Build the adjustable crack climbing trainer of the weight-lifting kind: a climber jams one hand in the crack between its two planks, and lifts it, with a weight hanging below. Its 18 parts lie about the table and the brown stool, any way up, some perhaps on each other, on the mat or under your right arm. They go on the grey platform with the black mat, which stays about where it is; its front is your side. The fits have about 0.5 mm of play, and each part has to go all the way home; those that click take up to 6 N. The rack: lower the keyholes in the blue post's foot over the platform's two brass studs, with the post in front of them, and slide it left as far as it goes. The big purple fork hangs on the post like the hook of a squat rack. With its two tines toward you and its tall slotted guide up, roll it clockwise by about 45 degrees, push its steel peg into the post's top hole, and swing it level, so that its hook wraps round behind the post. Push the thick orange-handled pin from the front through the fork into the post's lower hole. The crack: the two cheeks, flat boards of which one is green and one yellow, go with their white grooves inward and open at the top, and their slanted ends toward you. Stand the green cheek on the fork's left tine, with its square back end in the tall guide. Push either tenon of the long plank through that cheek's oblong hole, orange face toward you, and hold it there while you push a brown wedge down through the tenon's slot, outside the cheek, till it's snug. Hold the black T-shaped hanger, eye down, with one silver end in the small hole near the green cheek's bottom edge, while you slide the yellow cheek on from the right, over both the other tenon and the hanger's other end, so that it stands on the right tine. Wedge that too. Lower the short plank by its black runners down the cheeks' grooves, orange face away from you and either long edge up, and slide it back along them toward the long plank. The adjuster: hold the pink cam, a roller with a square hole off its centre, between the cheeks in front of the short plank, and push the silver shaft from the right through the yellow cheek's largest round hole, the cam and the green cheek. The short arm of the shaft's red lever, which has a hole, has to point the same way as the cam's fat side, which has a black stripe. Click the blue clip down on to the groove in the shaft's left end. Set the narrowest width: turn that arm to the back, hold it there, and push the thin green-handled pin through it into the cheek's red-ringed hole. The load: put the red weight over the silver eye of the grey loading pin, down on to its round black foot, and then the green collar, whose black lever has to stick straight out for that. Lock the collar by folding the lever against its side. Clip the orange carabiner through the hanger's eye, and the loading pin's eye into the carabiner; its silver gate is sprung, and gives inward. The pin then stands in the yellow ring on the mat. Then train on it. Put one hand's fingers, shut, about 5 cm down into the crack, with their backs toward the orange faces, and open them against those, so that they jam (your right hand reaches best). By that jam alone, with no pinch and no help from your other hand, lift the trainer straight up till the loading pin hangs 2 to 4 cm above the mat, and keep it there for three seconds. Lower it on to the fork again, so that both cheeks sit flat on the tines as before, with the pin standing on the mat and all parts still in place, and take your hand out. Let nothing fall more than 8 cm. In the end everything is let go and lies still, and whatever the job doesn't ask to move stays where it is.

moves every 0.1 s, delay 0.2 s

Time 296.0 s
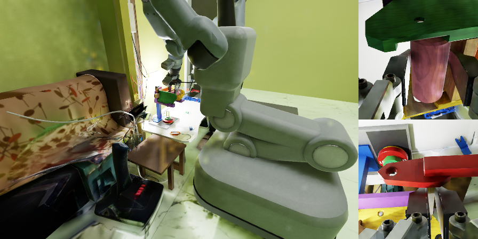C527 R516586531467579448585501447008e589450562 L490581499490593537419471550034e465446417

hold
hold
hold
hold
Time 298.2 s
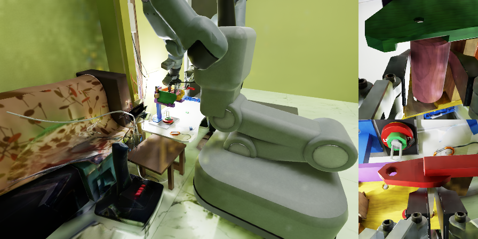C527 R510582525465578448585502447008e589449561 L489581499490592537419471550034e465446417

hold
hold
R498500497
R496500494
R495501492
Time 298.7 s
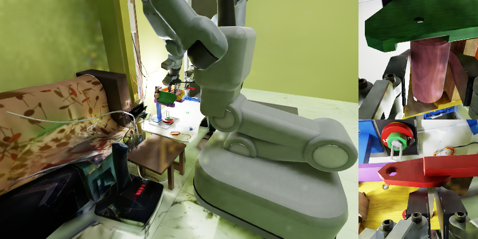C527 R509582525465578448585502447008e590450561 L489581499490592537419471550034e465446417

R495501492
R496500493
R497500495
R497500496
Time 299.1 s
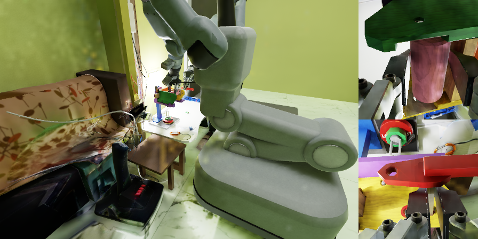C527 R507582522465578448585502447008e588450562 L489581499490592537419471550034e465446417

R497500496
R497500496
R497501496
R496501494
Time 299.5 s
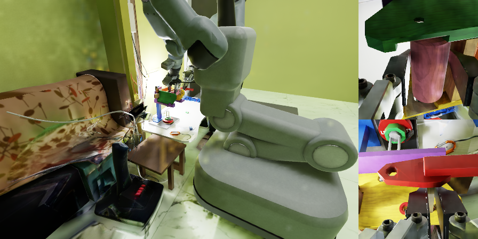C527 R506582520465578448585502447008e587450562 L489581499490592537419471550034e465446417

R495500493
R496500493
R496500494
R497500495
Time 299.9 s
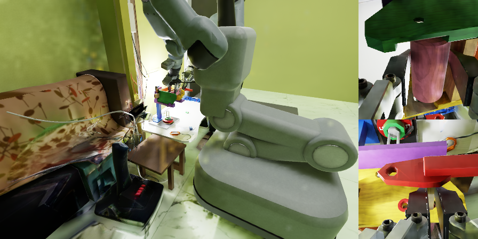C527 R505582518465578448585502447008e586451563 L489581499490592537419471550034e465446417

R497500495
R497500495
R496500495
R497500497
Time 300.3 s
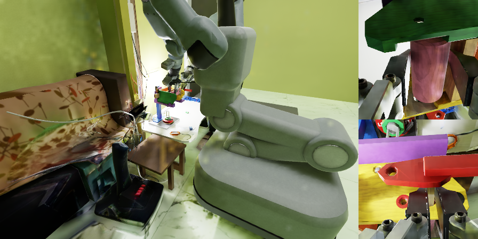C527 R504582516465578448585502447008e585451563 L489581499490592537419471550034e465446417

R499500499
hold
hold
hold
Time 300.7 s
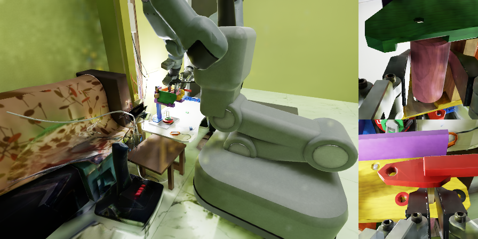C527 R503582515466578448585502447008e584451563 L489581499490592537419471550034e465446417

R500500500500500500514
R500501500500500500510
R500501500500500500508
hold
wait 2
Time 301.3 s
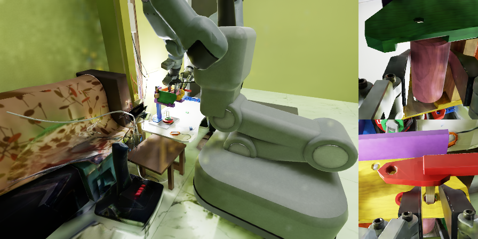C527 R503582515465578448585502447017e584450563 L489581499490592537419471550034e465446417

R501494502
R502488503
R503483505
R504481506
R498485508492500503484
R493490508485500505484
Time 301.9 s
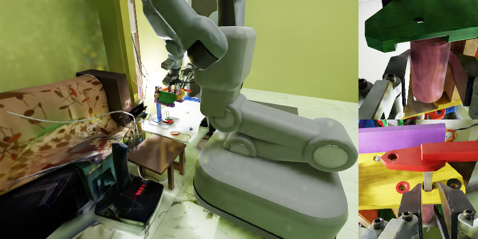C527 R504577516466578447585502447017e587449561 L489581499490592537419471550034e465446417

R494497515482502506491
R497500517482502507500
R504507520482502506500
R509512521483502506500e531561525
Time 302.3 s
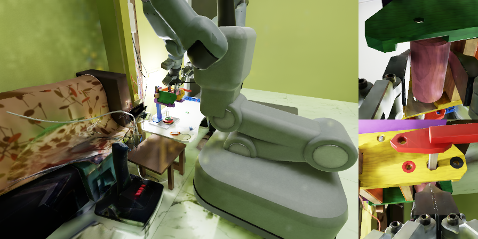C527 R503572518461562432586497448000e593458567 L489581499490592537419471550034e465446417

R507510516490502503500e532550516
R505509511494502502500
R506507507495501503500
R508510506494501502500e522534503
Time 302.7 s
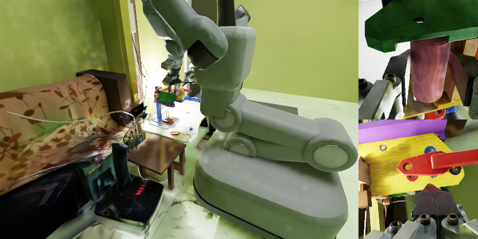C527 R506575524456545422585493448000e603478575 L489581499490592537419471550034e465446417

R508509505495501501500e524535501
R504505505496502502500
R503504504498501502500
R504505503498500501500e511519499
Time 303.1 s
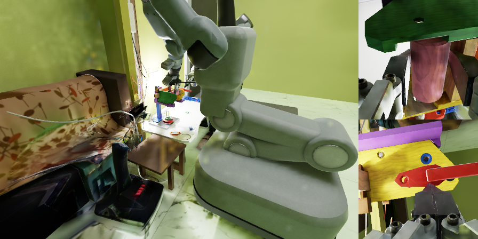C527 R508578526454538420585492448000e609489576 L489581499490592537419471550034e465446417

R504505503497500501500e512521499
R503504504497501501500
R503504504498501501500
R502503501e505509499
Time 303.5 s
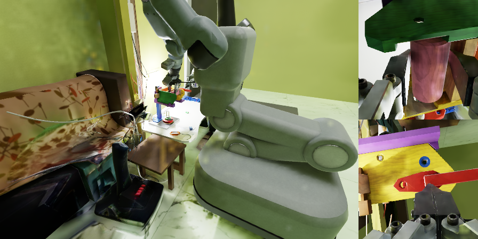C527 R510580527454534418585492448000e613495576 L489581499490592537419471550034e465446417

R501501500e505508499
hold
hold
hold
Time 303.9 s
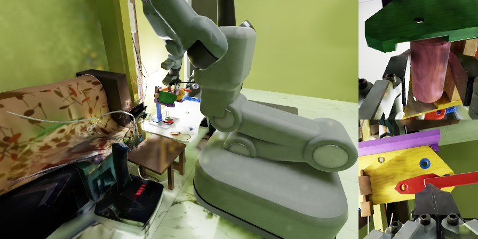C527 R510581527453533418585492448000e614497576 L489581499490592537419471550034e465446417

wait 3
R498501496499500499500
R495501492
R494500489
R493499489499499500500
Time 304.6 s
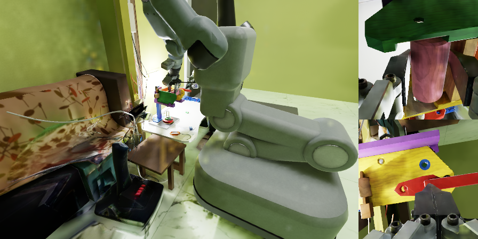C527 R510581526453533418585490448000e615499575 L489581499490592537419471550034e465446417

R494499490e507520498
R494497492
R495498492
R495499492
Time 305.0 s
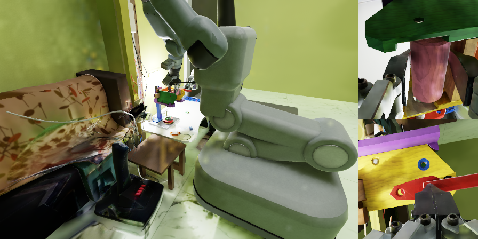C527 R508581522454533417585489448000e617506575 L489581499490593537419471550034e465446417

R494498492
R494498492
R494498492
R494498492
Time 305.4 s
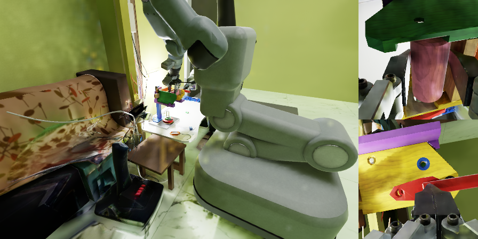C527 R506581519454533417585489448000e619510574 L489581499490593537419471550034e465446417

R495498494
R496498495
R496498495
R496498495
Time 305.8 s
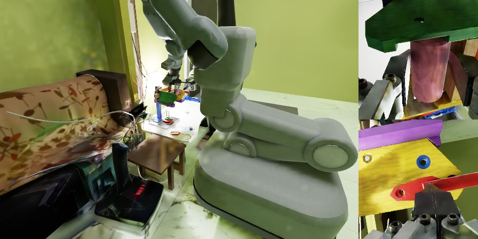C527 R505581517454532417585489448000e619515573 L489581499490593537419471550034e465446417

R496498495
R496499495
R496499495
R496499495
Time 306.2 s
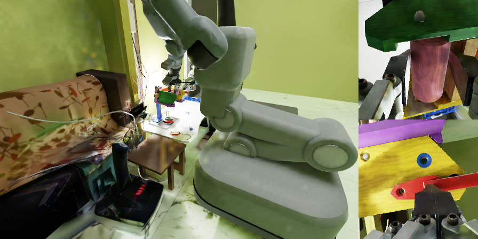C527 R503581515454532417585489448000e620517573 L489581499490593537419471550034e465446417

R497499495
R497499495
R496499493
R496498492
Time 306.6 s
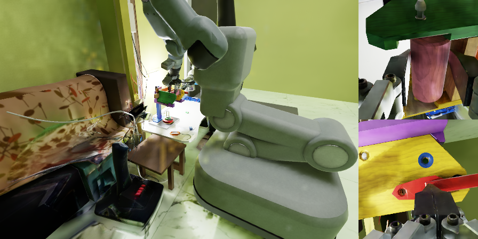C527 R502581514454533418585489448000e620520572 L489581499490593537419471550034e465446417

R497496493e499501500
R498496494
R504496499
R508499506
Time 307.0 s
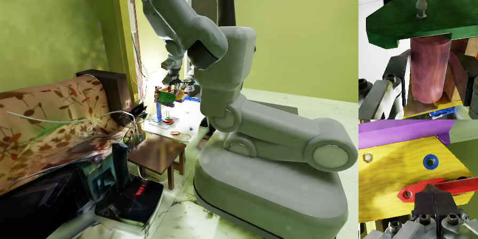C527 R501581513453533418585489448000e620521572 L489581499490593536419471551034e465446417

R509501509
R506502506
R503501506
R503500506
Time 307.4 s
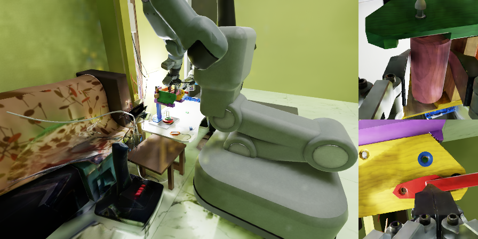C527 R503581514454532417585489449000e620517573 L490581499490593537419471551034e465446417

R503500507
R503500507
R504500507
R504501506
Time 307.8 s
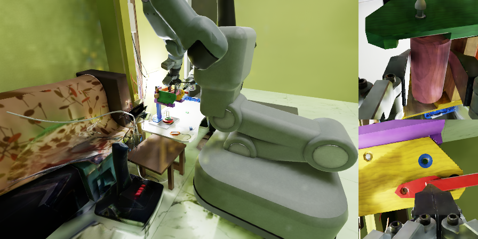C527 R504581516454532417585489449000e619515574 L490581499490592537419471551034e465446417

R502501504
R501500502
hold
hold
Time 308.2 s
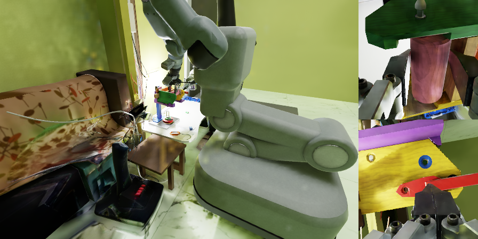C527 R505581518454532417585489449000e619511574 L490581499490592537419471551034e465446417

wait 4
R500506505501506494530
R501512510502511488530
R505515508503511484524
R506515506502511484507
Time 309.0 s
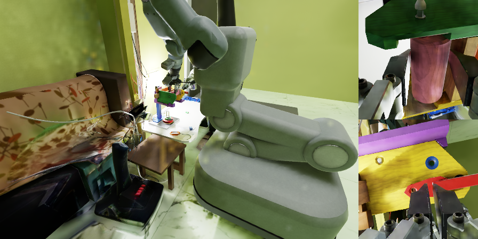C527 R504582521450535421581486443015e617505575 L490581499490592537419471551034e465446417

R505514506502510485500
R504514508502511485500
R503513508503511485500
R504513508503511485500
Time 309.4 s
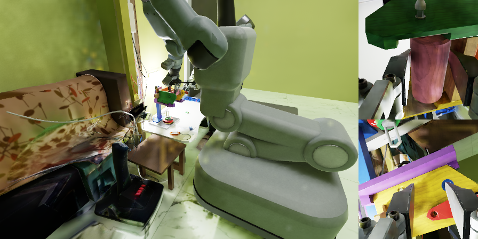C527 R505588525447550431565471429030e611488575 L490581499490592537419471551034e465446417

R503512507502511485500
R503513508502511485500
R502512508503511486500
R502512508503511486500
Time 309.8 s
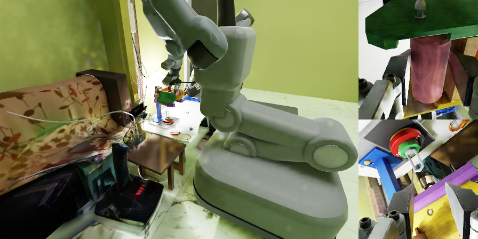C527 R506594530449564443543462418030e608481574 L490581499490592537419471551034e465446417

R503512506502511485500
R502512507502511485500
R502512508503511486500
R501512508503511486500
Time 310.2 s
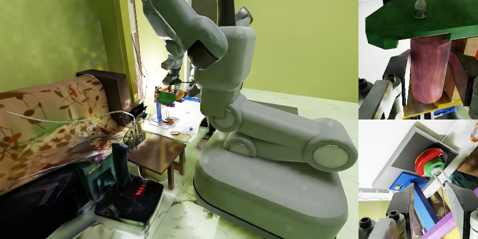C527 R507600534455577454519458411030e606479574 L490581499490592537419471550034e465446417

R502512507502511486500
R501511507502510486500e470490506
R501512509503511486500e457479504
R502514511504511485500
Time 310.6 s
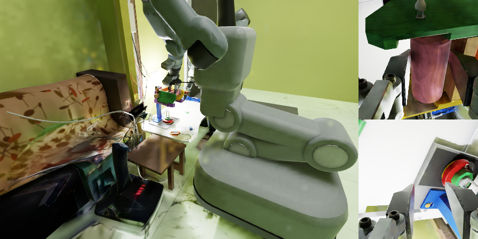C527 R508605538466587464494460409030e601480576 L490581499490592537419471550034e465446417

R503515510503511485500
R502513511503510485500
R502513512503510485500e445481494
R501513512503511485500e443483491
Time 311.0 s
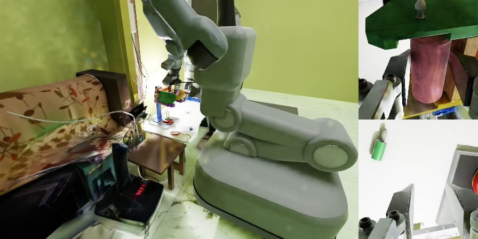C527 R509611542480594472470467410030e583473577 L490581499490592537419471550034e465446417

R502514514504511485500
R502514513504511486500
R500508508502506492500
R500507507502505493500e470497491
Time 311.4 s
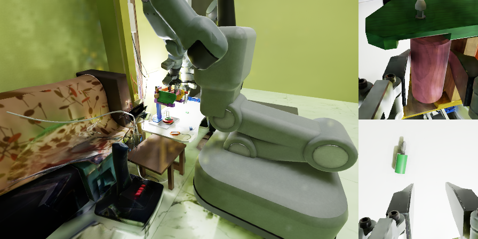C527 R511616546497598478449480416030e563467574 L490581499490592537419471550034e465446417

R501508507502507491500e465497488
R501509509502506490500
R501505506501504494500
R499504505501503496500
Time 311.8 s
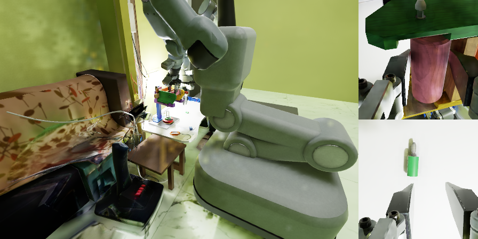C527 R511619549507598480439489421030e550467570 L490581499490592537419471550034e465446417

R500504504501504496500
R500505505501504495500
R501504504501504495500
R500504504501504495500
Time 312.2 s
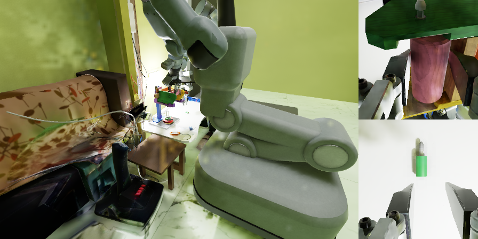C527 R511621551513597481434494425030e544468569 L490581499490592537419471550034e465446417

R500504503501503496500e484502493
R500502503e490501495
R501501502
hold
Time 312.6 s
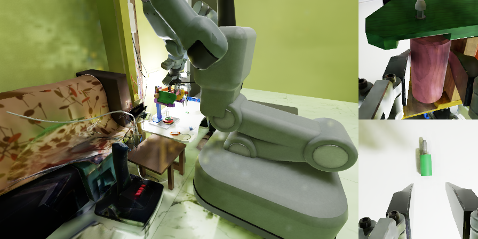C527 R511622552518597482430499428030e539469567 L490581499490592537419471550034e465446417

hold
hold
R503514496
R506528493500499500500
R506523493
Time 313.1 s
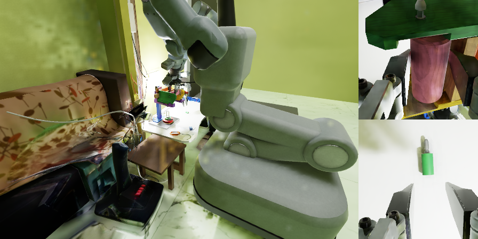C527 R511624552518597482430500429030e538470566 L490581499490592537419471550034e465446417

R503516495
R501516497
R502514497
R501510498e492507498
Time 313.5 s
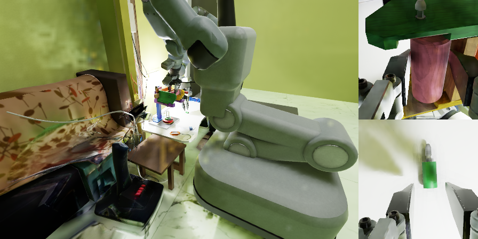C527 R514632550518597482430500428030e534476568 L490581499490592537419471550034e465446417

R499504499500499500471e494502497
R501501500500500499471
R500500501500500500481
R500500501500500500488
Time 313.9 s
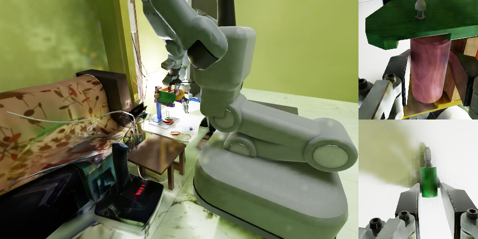C527 R514635549519597482431500428016e532478568 L490581499490592537419471550034e465446417

R500500500500500500488
R500500500500500500488
R501496500
R501492500
R500483500
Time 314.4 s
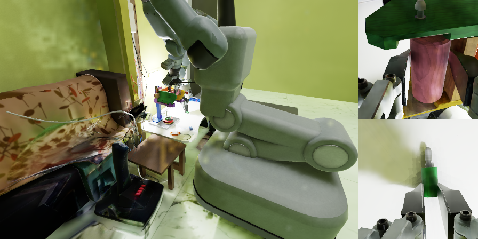C527 R514635549519597482431500428013e532478567 L490581499490592537419471550034e465446417

R500475500
R497474495500508500490
R496476490500516500490
R496477488500518500490
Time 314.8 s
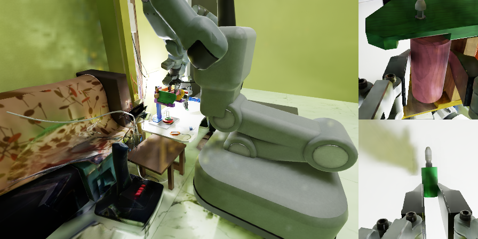C527 R513628549518596481429500429013e535472566 L490581499490592537419471550034e465446417

R496476489500518500490
R495476489501518500490
R495477489501518500490e511478490
R496477487500518500490
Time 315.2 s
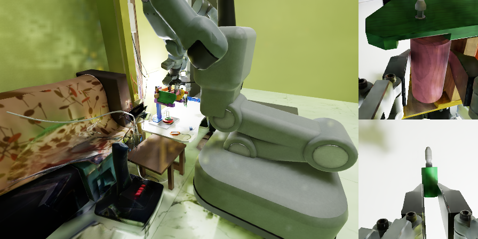C527 R511619545513596477413500451013e540464564 L490581499490593537419471550034e465446417

R496477488500518500490
R496476488500518500490
R496476488500518500490
R496477488500518500490
